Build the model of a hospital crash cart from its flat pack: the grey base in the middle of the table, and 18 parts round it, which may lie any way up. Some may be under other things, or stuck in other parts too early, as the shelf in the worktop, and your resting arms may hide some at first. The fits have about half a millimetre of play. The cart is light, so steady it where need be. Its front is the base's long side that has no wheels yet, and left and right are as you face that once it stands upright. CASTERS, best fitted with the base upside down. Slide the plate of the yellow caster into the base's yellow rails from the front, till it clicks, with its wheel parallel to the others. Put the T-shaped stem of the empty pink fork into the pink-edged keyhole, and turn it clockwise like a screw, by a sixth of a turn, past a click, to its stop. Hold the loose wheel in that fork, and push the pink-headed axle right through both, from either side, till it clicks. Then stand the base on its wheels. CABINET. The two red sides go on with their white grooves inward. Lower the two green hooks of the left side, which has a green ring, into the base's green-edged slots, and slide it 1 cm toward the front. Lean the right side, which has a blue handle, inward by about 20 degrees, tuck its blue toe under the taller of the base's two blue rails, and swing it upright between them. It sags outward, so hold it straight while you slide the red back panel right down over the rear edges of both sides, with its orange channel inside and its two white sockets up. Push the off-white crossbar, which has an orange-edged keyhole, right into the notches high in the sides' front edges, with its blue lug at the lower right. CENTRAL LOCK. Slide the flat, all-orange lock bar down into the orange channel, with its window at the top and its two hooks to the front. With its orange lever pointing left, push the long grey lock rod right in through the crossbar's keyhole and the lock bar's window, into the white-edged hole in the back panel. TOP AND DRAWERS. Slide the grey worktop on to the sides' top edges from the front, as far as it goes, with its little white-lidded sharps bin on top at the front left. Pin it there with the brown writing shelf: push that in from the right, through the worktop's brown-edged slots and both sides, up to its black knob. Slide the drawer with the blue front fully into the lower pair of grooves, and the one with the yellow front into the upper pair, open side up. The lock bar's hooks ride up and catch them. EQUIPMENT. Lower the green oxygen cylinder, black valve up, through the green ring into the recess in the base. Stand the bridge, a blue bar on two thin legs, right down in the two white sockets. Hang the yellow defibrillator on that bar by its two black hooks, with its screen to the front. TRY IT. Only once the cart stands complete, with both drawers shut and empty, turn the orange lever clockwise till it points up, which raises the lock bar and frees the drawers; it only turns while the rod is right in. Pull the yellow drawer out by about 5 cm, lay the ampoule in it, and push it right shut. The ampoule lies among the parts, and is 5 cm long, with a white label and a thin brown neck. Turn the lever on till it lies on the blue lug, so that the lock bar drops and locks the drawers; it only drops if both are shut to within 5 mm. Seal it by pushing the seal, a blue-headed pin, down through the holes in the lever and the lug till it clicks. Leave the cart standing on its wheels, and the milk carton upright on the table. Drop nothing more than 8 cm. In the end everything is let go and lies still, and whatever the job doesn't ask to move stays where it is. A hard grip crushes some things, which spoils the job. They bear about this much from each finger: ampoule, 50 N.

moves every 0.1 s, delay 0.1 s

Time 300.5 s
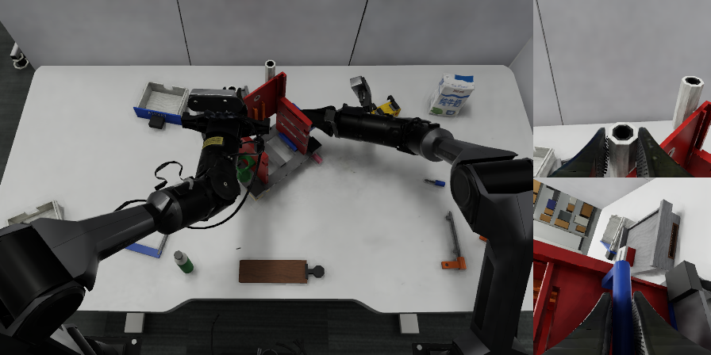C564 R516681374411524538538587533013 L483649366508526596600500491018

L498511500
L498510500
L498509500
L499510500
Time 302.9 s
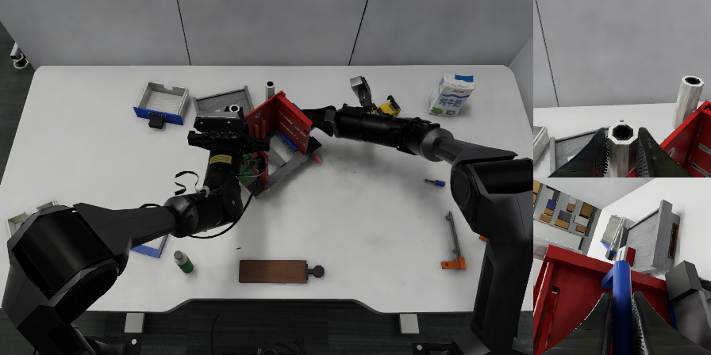C564 R517681374411524538538587533013 L483664366508526596600500492018

L498510499498500501490
L498507500499499500490
L498506500
L498506500
L498507500
L498507500
L498506500
L498506500
L498504500
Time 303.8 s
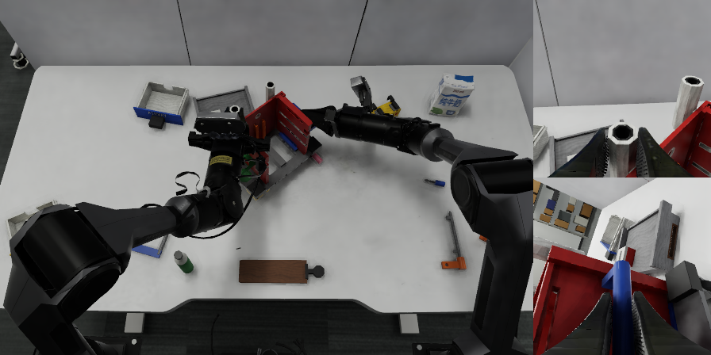C564 R517681374411524538538587533013 L483664366508526596600500492018

L498503500
L498503500
L498502500
L498502500
L498502500
L499502500
L499502500
L499502500
L499502500
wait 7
R500500500500500500517 L500501499500500500514
R500500500500500500517 L500501500500500500511
R500500500500500500514 L500501500500500500509
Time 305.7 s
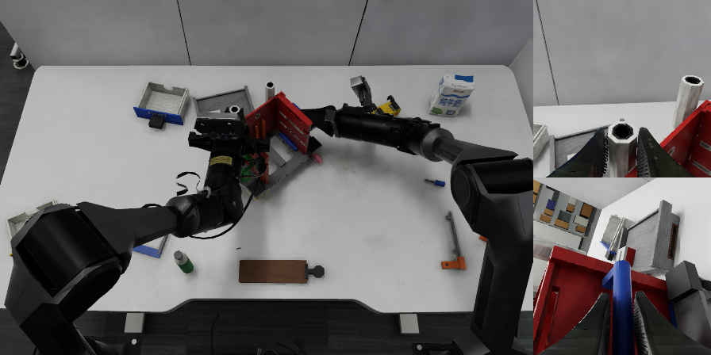C564 R517681374411524538538587532021 L483665366507527596600500492024

L501495501
L501495500
L501495501
L501495501
R511497497 L501494494
R521495493 L501492487
R529492494502502498500 L499487481502502500500
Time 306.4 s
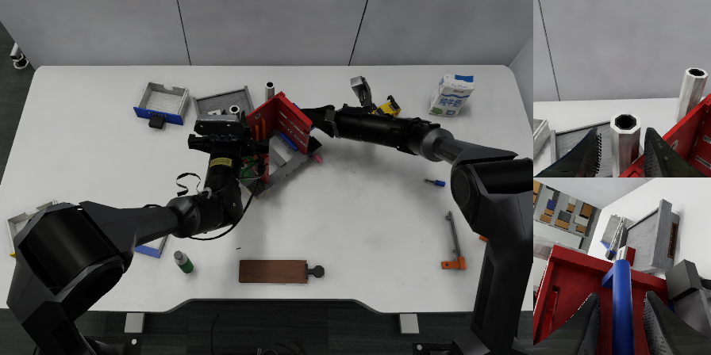C564 R517681373411525538538587532029 L482666365507527596600500493028

R535488497505505497500 L498481479504504499500
R535486504508509495500 L495472482507507497500
R534487510509512493500 L494464487510509496500
R536488516510516491500 L494457486512514495508
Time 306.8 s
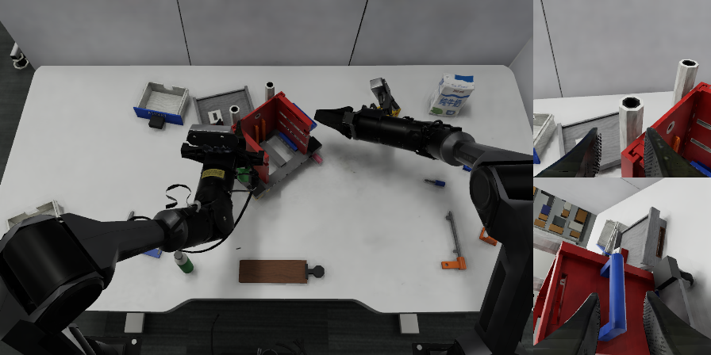C564 R526679372414526543542585533029 L481664359512527596599501488028

R539488519510519489500 L492455484513517494508
R543489518509520487505 L494461477511521496512
R545490517508521486505 L498468470509523497508
R548492514507521485500 L503483469505524500510
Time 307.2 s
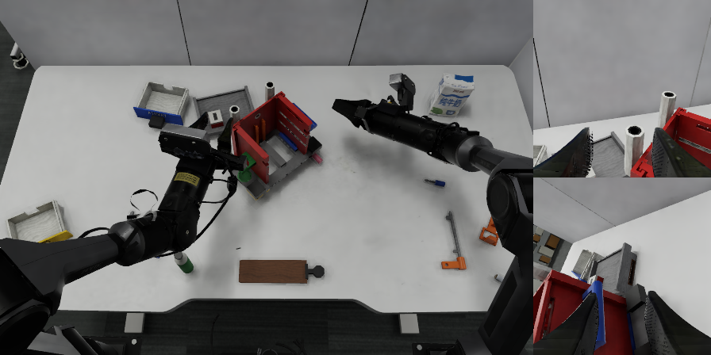C564 R537675377426530560557575532032 L477653354529515594596499471041

R550493510506520485500 L507494469502525502507
R552495506504520484500 L510510474498524505505
R553496503503520484500 L511520478494523507500
R554498499501520484500 L509530484491520509500
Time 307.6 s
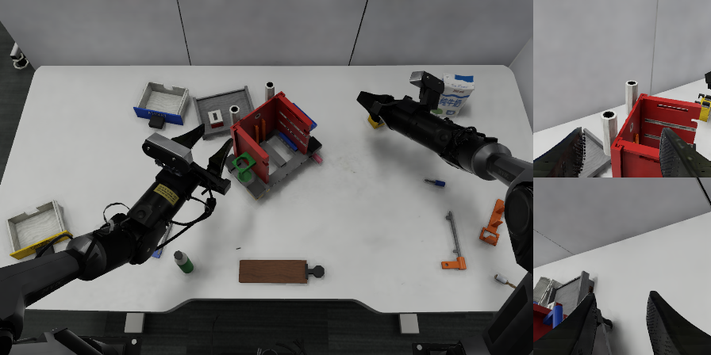C564 R551673380445537575574563523033 L477654345551517584585502447049

R554500497500519484500 L507535489489518510500
R541500497499514488500 L505528493491512507500
R540502495498513489500 L502530495490510507500
R542503493497513488500 L499531497489510508500
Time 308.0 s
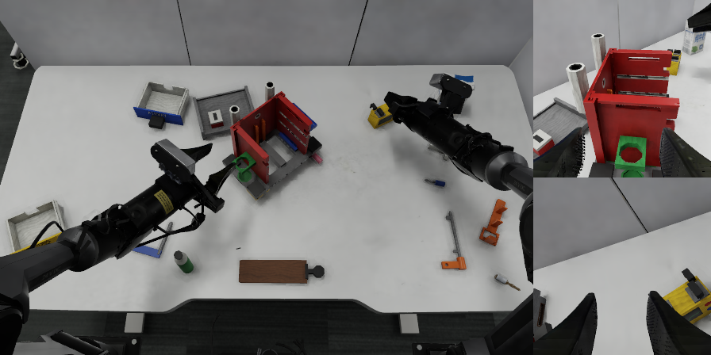C564 R565673379466544583586550509033 L479665341563533571574504433050

R537502493497512489500 L498526498491508507500
R539504491495512489500 L506528504492507506500
R541505489494512489500 L513529512493506505500
R538506488494511490500 L514525515495504503500
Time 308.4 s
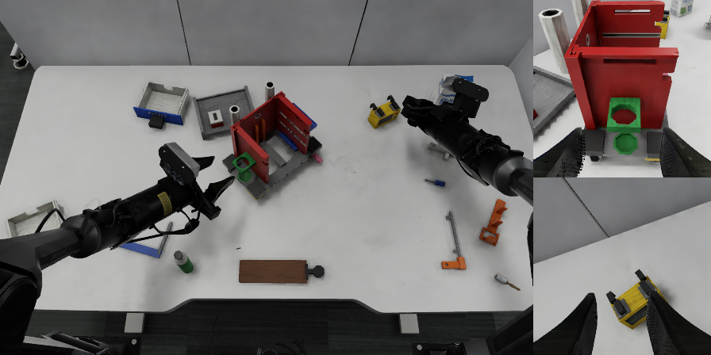C564 R575674377481550584591540497033 L478676341565546561568502427050

R541508486492512489500 L511514509497503502500
R543510483491513488500 L508503504
R537508485492511490500 L506497502
R537510482490511490500 L506495502
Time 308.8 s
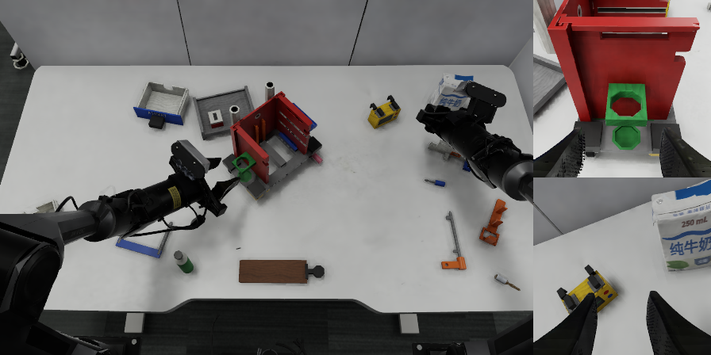C564 R587677373496558581594529483033 L480682343564551557566500425050

R539512480487511491500 L506495502
R533510482489508492500 L505495502
R534512480486509493500 L504496502
R533511481486509492500 L502498501
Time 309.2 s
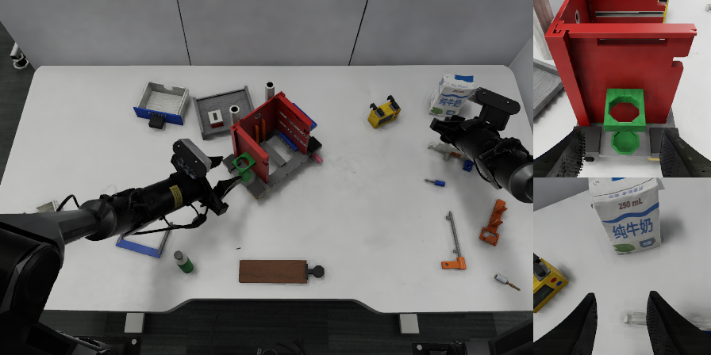C564 R596681367510567573594518471033 L481681343565550557566501425050

R527509483487506495500
R518503490492504498500
R517506486489503499500
R521511480484504499500
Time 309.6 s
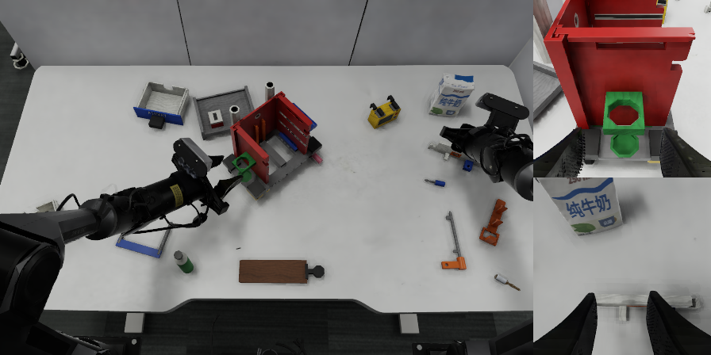C564 R602685362517576563593509464033 L481681343565550557566501424050

R521515474479504500500
R516517472479503502500
R510515477483502502500
R507516486489501502500
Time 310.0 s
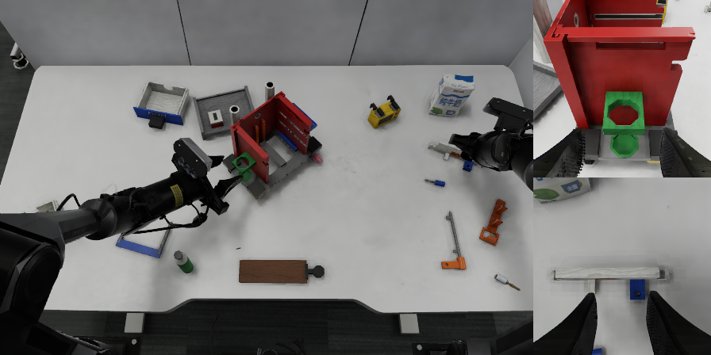C564 R607688355518586547592502460033 L481681343565550557566501424050

R506515493493500502500
R506515497495500502500
R505513498496500501500
R505511499496501501500
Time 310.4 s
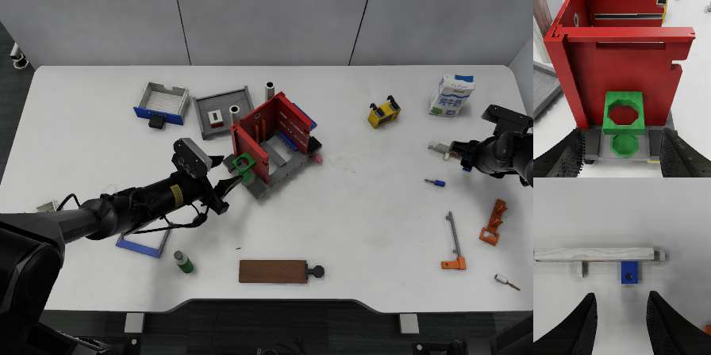C564 R608693352516590540592501461033 L481681343565550557566501424050

R505510499496501501500
R505510499497501501500
R505510498497501501500
R505508498
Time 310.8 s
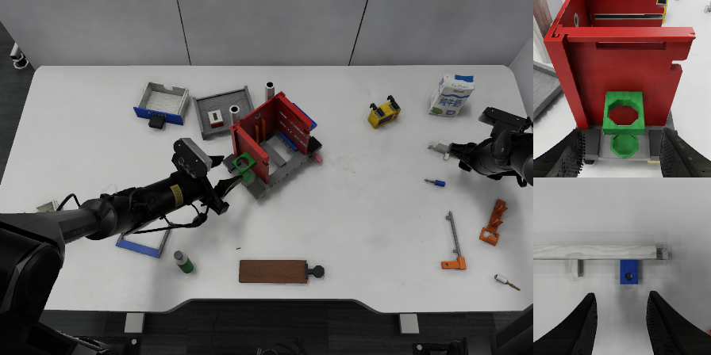C564 R608696352515592537592501461033 L481681343565550557566501424050

R505504499
R505501500
R505500500
R505500500
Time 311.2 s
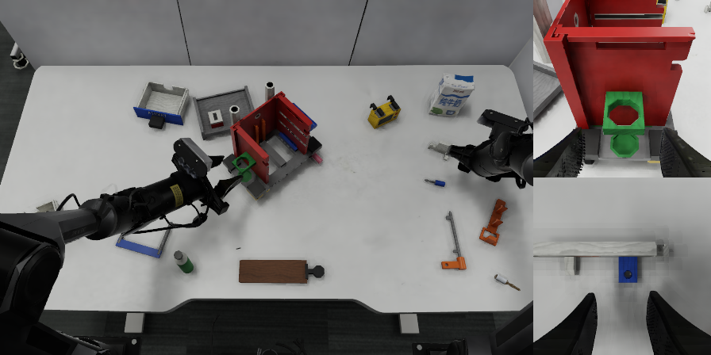C564 R608698352514592536592501461033 L481681343565550557566501424050

R504500500
R503501499
R502501499
hold
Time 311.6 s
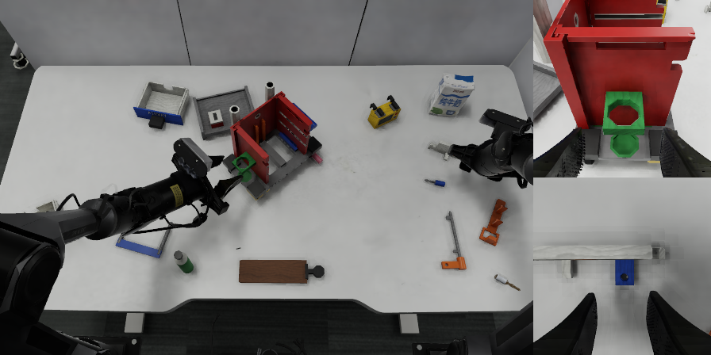C564 R609698352515592536592501461033 L481681343565550557566501424050

hold
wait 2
R501507503 L506503505
R502512506 L510506508
R503515507 L512508510
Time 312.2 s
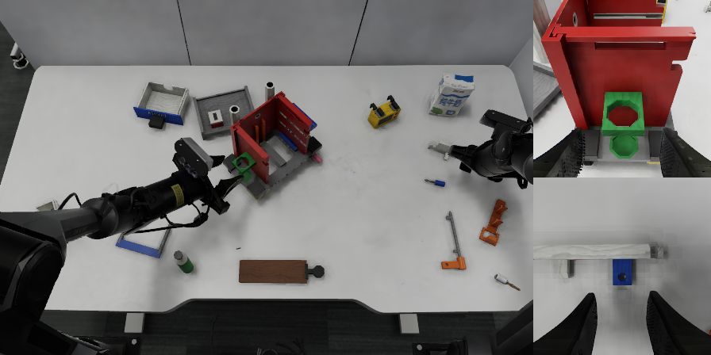C564 R609699352514593535592501460033 L482682344566550557565500424050

R503509507 L507505508
R503506508 L506504507500499499500
R503505508 L506503506
R503506508 L507503507
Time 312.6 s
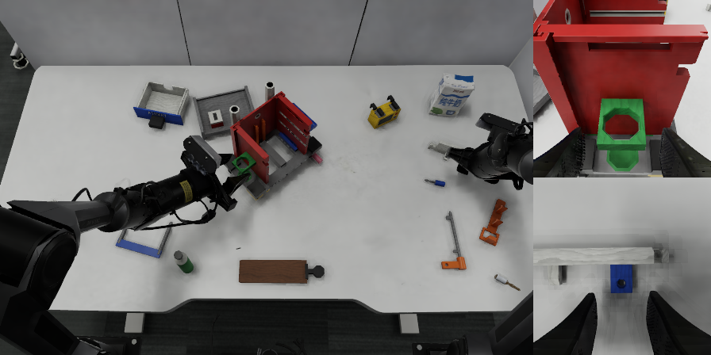C564 R610703353514593534592501460033 L485684346566550556565500424050

R503507508502501499500 L506503507
R503506508 L506503507
R503506508 L506502506
R502504507 L505501505
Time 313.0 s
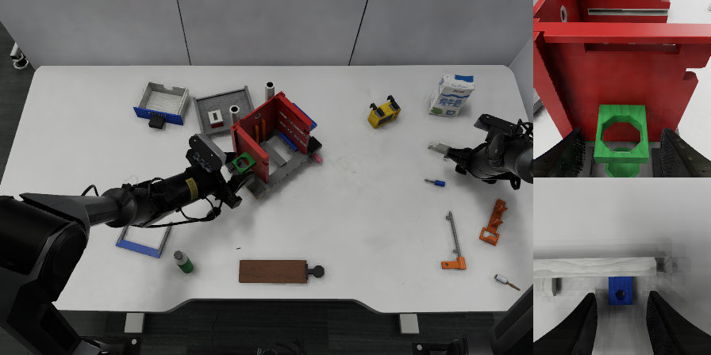C564 R610706354514593534591501459033 L487686348566550556565499424050

R501501505 L503500503
R501499504 L501499502
R501498504
R501498504
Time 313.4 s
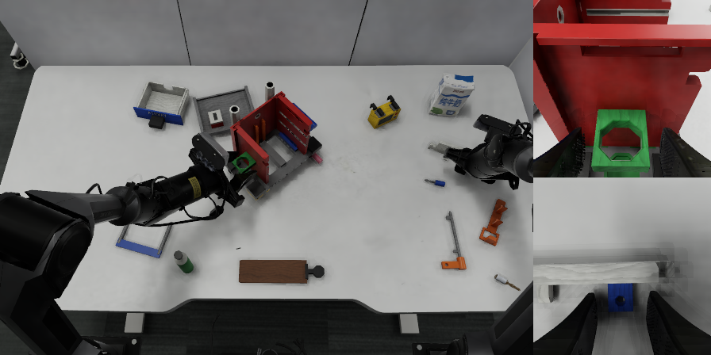C564 R611707355514593534591501459033 L488686349566550556565499424050

R501498504
R500498503
R500499502
hold
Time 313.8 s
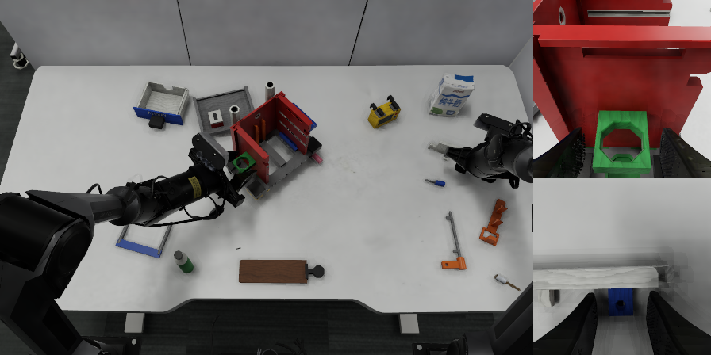C564 R611707355515593535591501459033 L488686349566550557566500425050

hold
hold
hold
R499500500499500500467 L500500500500501499460
R499500500500500500467 L500500500500501500460
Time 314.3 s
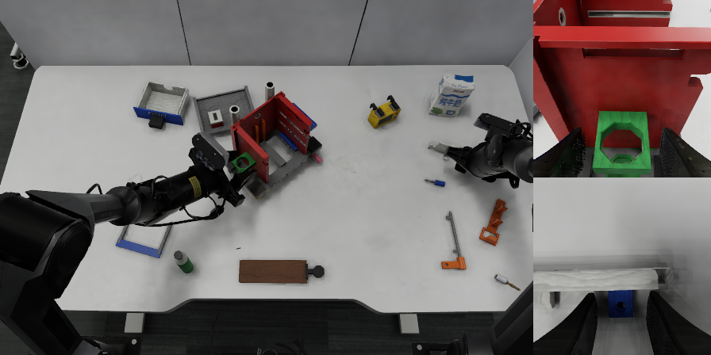C564 R611707356515592535591501459026 L488686349566550557566500425043

R499500500500500500481 L500500500500500500464
R499501499499500501485 L499501500500500500469
R499501499499500501485 L499501500500500500469
R499501499499500500485 L500501500500500500469
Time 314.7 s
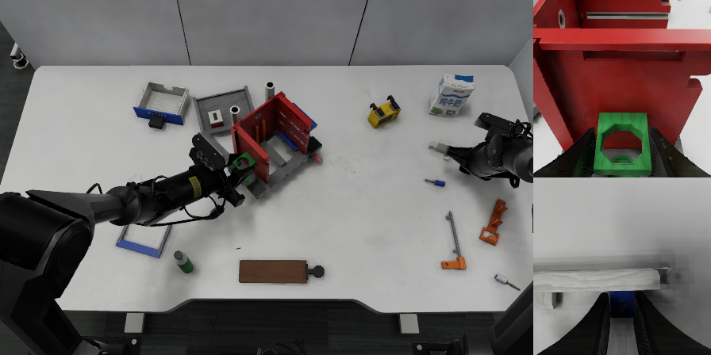C564 R611707356515592535591501459016 L488686349566549557565500424032

R500494499
R500488499
R498480500
R496473501501498500490
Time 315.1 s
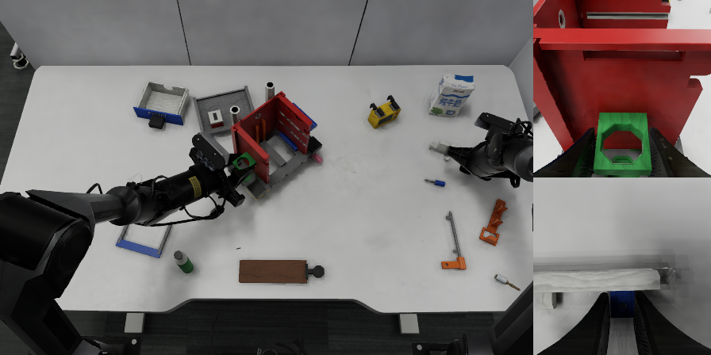C564 R611706355515593534591500459016 L488686349566549557565500424032

R486470505501495500490
R477471507501491500490
R466475509500488500490
R460479509500486500490
